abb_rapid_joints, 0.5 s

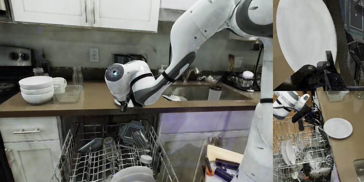R joints -4 11 5 -124 -65 129 30, 594 -122 47, 22 -69 -69, -21 66 -72, 26. Camera 230 548 407, 39 -85 -34, -90 -44 6
MoveAbsJ [-3.7,11.4,5.3,-124.0,-64.6,128.8,30.4], vmax, fine, tool0;
g_MoveTo 26.4;

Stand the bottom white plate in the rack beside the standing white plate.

MoveAbsJ [-3.7,11.9,5.3,-123.4,-65.2,127.8,31.2], vmax, fine, tool0;
g_MoveTo 25.9;
